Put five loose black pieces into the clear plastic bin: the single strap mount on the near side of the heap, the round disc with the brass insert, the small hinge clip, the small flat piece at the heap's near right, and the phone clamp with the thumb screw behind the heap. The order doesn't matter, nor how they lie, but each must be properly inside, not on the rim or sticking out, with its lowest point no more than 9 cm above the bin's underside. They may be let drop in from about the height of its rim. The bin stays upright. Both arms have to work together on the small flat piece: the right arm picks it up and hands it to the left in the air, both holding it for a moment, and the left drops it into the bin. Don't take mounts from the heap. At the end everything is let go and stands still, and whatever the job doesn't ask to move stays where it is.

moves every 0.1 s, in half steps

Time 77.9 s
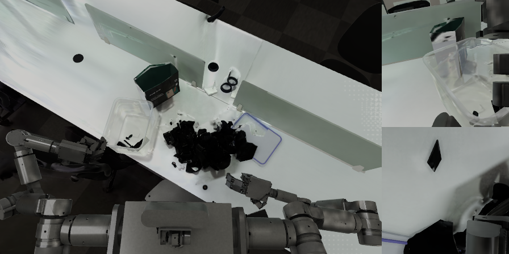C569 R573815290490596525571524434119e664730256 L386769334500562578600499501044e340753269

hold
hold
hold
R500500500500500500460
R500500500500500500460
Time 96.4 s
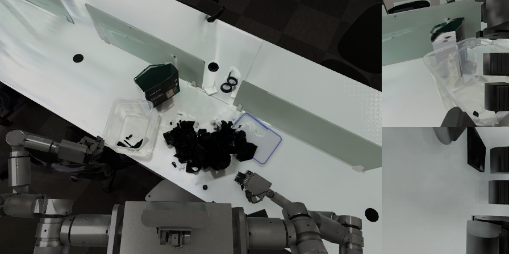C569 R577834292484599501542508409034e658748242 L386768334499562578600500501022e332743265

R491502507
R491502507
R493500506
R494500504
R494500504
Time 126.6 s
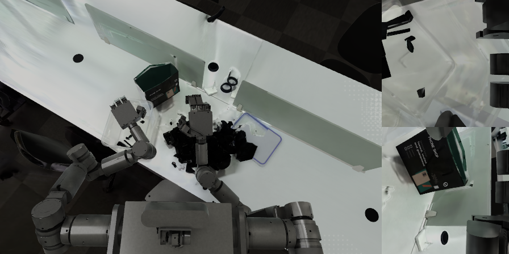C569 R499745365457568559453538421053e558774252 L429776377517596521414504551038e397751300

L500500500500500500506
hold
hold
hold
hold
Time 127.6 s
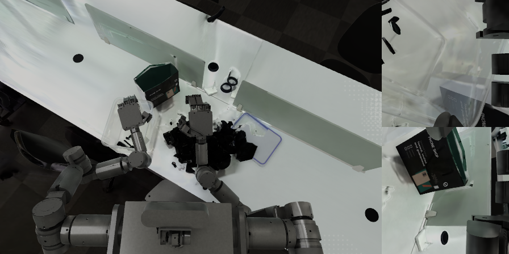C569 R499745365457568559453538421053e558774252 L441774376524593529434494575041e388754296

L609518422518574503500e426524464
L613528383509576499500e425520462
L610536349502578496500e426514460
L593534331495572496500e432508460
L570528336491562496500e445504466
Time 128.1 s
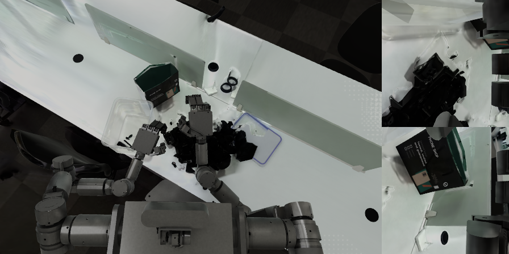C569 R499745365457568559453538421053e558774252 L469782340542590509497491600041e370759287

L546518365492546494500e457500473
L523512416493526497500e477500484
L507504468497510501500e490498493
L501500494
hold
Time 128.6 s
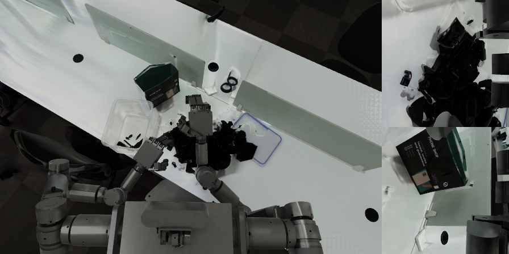C569 R499745365457568559453538421053e558774252 L474783324544590498515495599041e364759283

hold
hold
L501510494497500501540
L501520487496502505540
L501522483498502506540
L501524483498502506537
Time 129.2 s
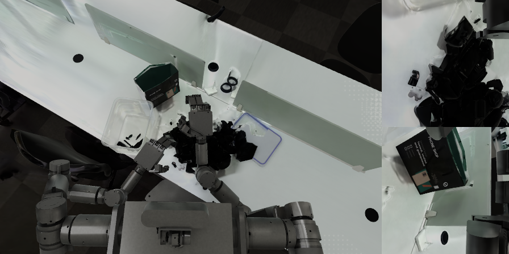C569 R499745365457568559453538421053e558774252 L474787322541591496516497599101e364759282

L503524484495502507520
L502522486495502507506
L503520484496502505500
L500522485498500506500
L500524485498502506500
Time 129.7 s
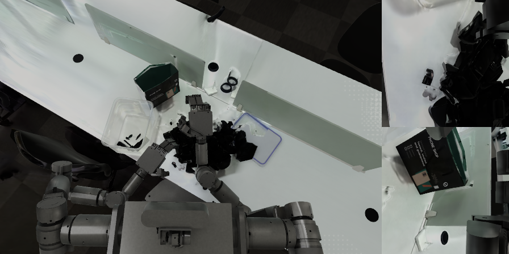C569 R499745365457568559453538421053e558774252 L474793318536593492517502598113e365761281

L502524486496502505500
L501524487496502505500
L502524486496502505500
L502524486497502507500
L502524486497502507500
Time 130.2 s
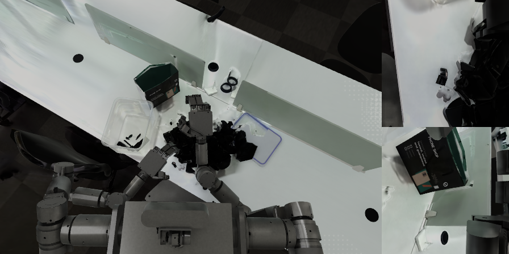C569 R499745365457568559453538421054e558774252 L474800314530595489518506598113e366762280

L501520487
L501522487497500503500
L501524487496502505500
L500524489498502506500
L500526489498502506500
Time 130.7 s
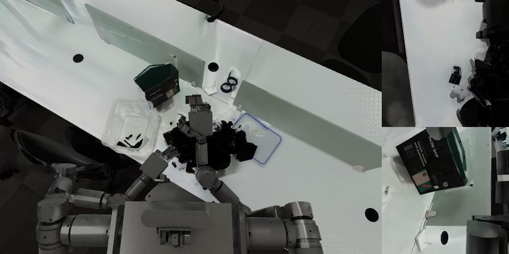C569 R499745365457568559453538421054e558774252 L474806311526595485519510598113e368763279

L500526489498502506500
L502524490498500506500
L502522490496500505500
L502520490497502503500
L500512496
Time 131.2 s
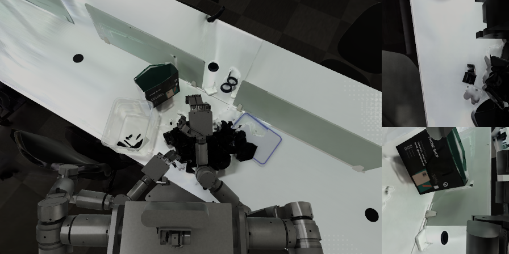C569 R499745365457568559453538421054e558774252 L475812308522596483520513597113e369765278

L499510497499500502500
L500514496498500504500
L502516496
L501514498
L500512496499502502500
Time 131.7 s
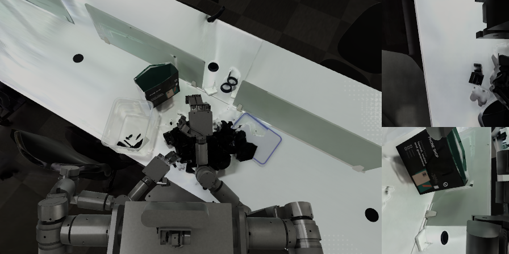C569 R499745365457568559453538421054e558774252 L475816308520596482520514597113e370766277

L501510498
L501510498
L499510497499500502500
L501508498
L501506498
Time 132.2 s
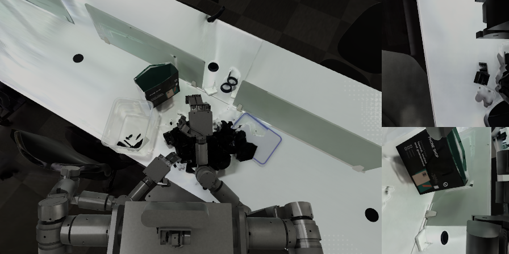C569 R499745365457568559453538421054e558774252 L475818307519596481520515597113e370766277

L501506498
L501506498499500502500
L501506498
L500506500
L500504500
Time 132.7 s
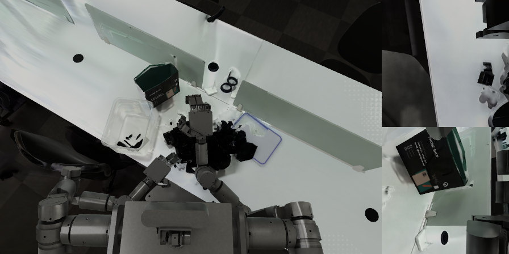C569 R499745365457568559453538421054e558774252 L475820307518596481520516597113e371766277

L501504498
L501504498499502502500
L501504498
L500504500
L500504500
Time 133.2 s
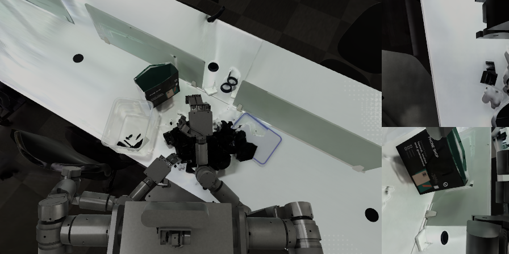C569 R499745365457568559453538421054e558774252 L475821307517596480521516597113e371766277

L501504498
L501504498
L498506499499500502500
L500504500
hold
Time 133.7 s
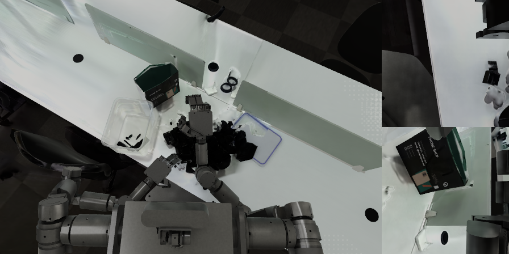C569 R499745365457568559453538421054e558774252 L475822306517597480521517596114e371767276

hold
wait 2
L499512497
L498524495
L500524496
L501520498
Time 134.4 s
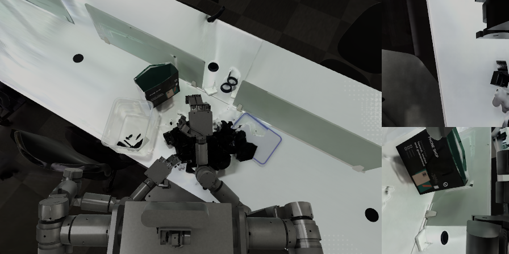C569 R499745365457568559453538421054e558774252 L475826306517597480520517596114e372768275

L500522500
L500520500
L500516500
L500512500
L500506500
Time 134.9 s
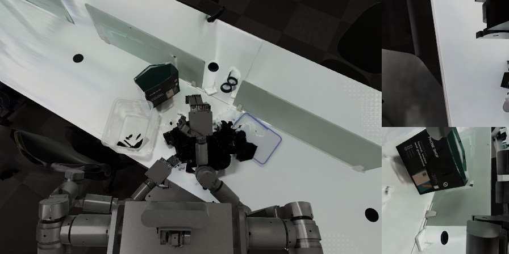C569 R499745365457568559453538421054e558774252 L474831306516597480520517596114e373769274

L498504495
L495502491
L491504490
L489506489
L487504484
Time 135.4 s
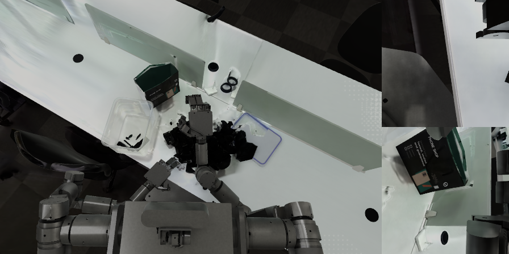C569 R499745365457568559453538421054e558774252 L473832303516597480521517596114e372769272

L483502478
L489500485
L488500486500498500500
L484500480
L489500485
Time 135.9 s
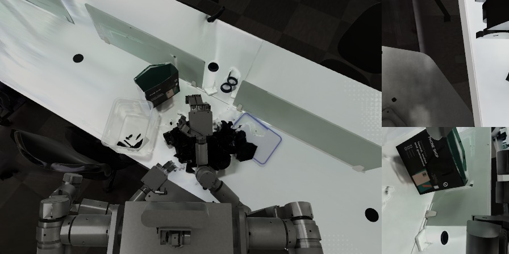C569 R499745365457568559453538421054e558774252 L469832298517597480520517596114e369769270

L488500486500498500500
L486500481
L491500485
L499494497
L504486506
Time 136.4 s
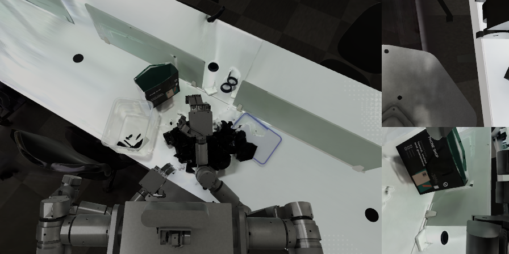C569 R499745365457568559453538421054e558774252 L468831295517596480520517597114e368769268

L502468505
L501452503
L506436507
L510426513
L506456507
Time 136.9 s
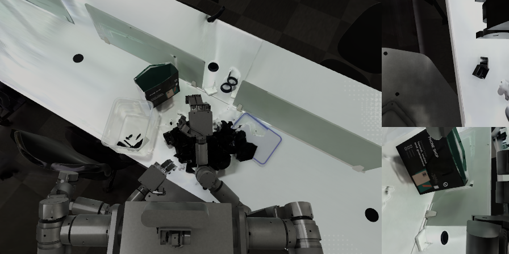C569 R499745365457568559453538421054e558774252 L469816297517597480520516597114e366767272

L501492503
hold
hold
hold
hold
L502502512504506502460
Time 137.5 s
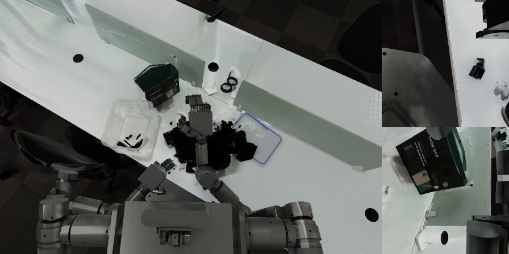C569 R499745365457568559453538421054e558774252 L469816298517597481520516597087e366766273

L504506521508514506460
L506506527512518507477
L504504521509514504470
L503508519509514504514
L504514521510518507500
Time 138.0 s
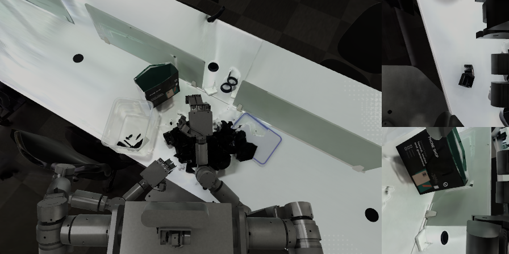C569 R499745365457568559453538421054e558774252 L470818304510599487533509594039e364762279

L504514526512518507500
L503510519509512504500
L504512517509512504500
L504514517510516507500
L502514516510516507500
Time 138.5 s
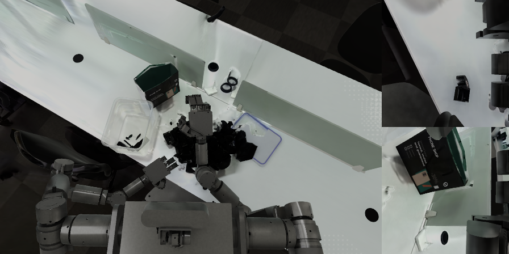C569 R499745365457568559453538421054e558774252 L471822309503600495546503589040e364759284

L503514514509512504500
L502510510506508502500
L501508507505508504500
L501512507507510505500
L502512505507510503500
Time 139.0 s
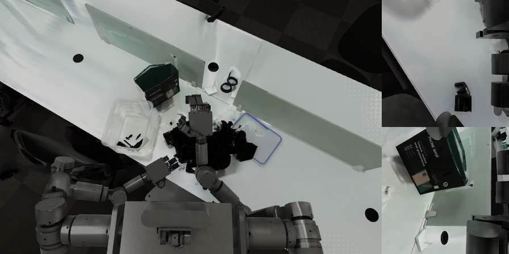C569 R499745365457568559453538421054e558774252 L471825311499600501554500584040e365757286

L502512505507510503500
L502510505506510502500
L500508504506508502500
L500508504506506502500
L501504503
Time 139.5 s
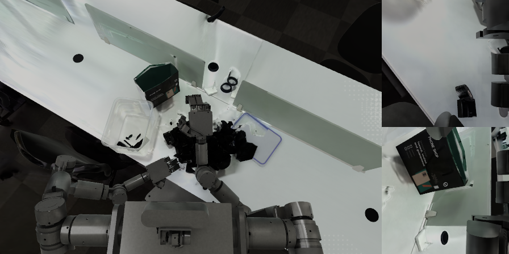C569 R499745365457568559453538421054e558774252 L472828312497600506560497580040e366757287

L501504503502504501500
L500506500502504501500
L500506500504504502500
L500506500
L499506502502502501500
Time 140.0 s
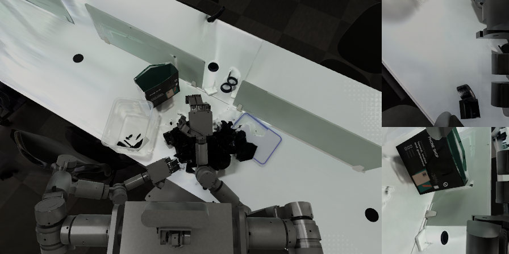C569 R499745365457568559453538421054e558774252 L472829312497600508562496578040e366757288

L499504502502502501500
L502504501502504501500
L502504501
L500504500502502501500
L500504500501502503500
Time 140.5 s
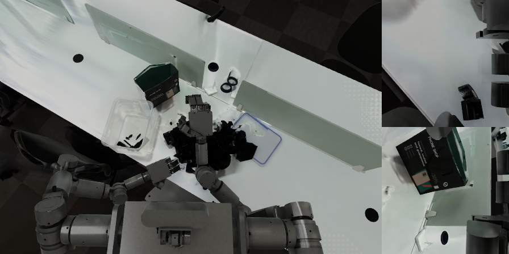C569 R499745365457568559453538421054e558774252 L472831312496600509564496577040e367756288

L500504500501502503500
L500504500502502501500
L500504500502502501500
L501504503502504501500
L502504501
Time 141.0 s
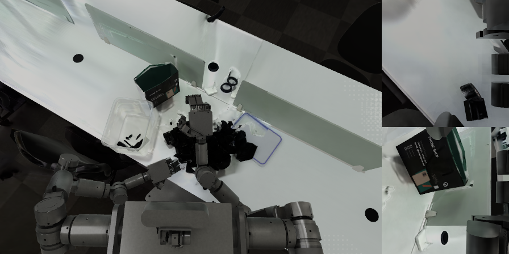C569 R499745365457568559453538421054e558774252 L472832312495599510566496575040e368756289

hold
hold
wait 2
L499500502
L500502504
L500502504
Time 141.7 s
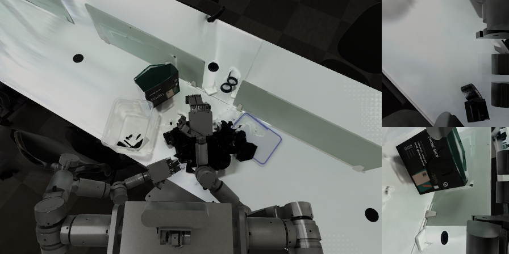C569 R499745365457568559453538421054e558774252 L472832313495599510566496575040e368756289

L500502504
L501502503
L501502503
L501502503
L501504503
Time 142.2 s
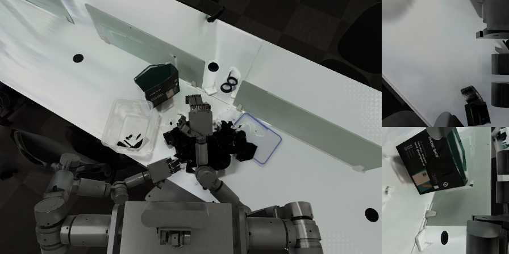C569 R499745365457568559453538421054e558774252 L472833313495599510567496575040e369756289

L501504503
L500504500
L500504500
hold
hold
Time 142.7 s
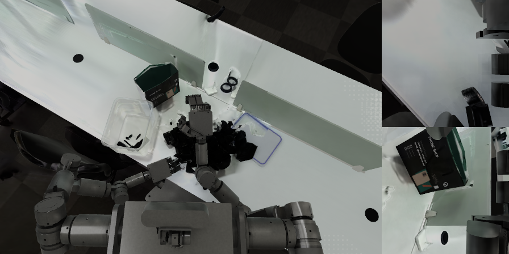C569 R499745365457568559453538421054e558774252 L472834314495599511567495575040e369757289

hold
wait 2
L500502500500500500487
L500504500500500500487
L500504500500500500505
L499504502
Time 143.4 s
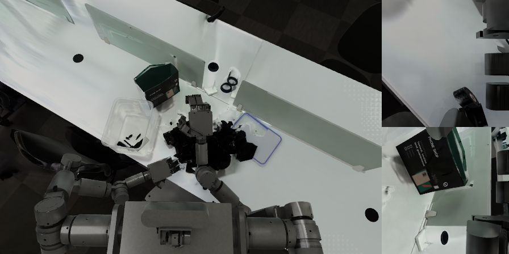C569 R499745365457568559453538421054e558774252 L472834314495599511567496575025e370757289

L501504503
L502502501
hold
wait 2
L500502500500500500495
L500504500500500500495
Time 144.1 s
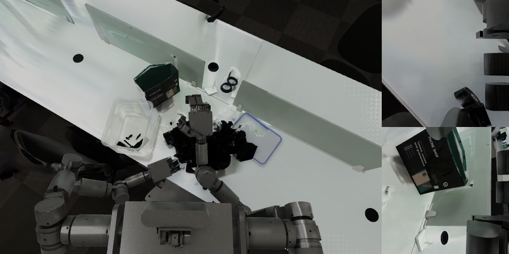C569 R499745365457568559453538421054e558774252 L472835314495599511567496575021e370757289

L500504500500500500491
L500504500500500500495
hold
L500502500502500501496
L500500500500500500494
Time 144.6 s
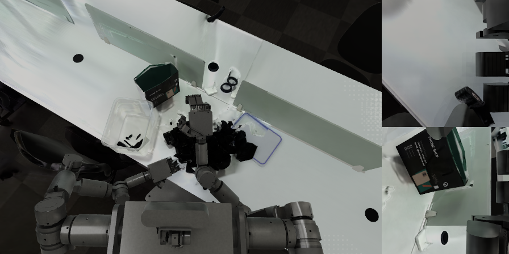C569 R499745365457568559453538421054e558774252 L472835314495599511566495575006e370758289

L500500500500500500505
L500500500502500501505
hold
hold
hold
L500494500
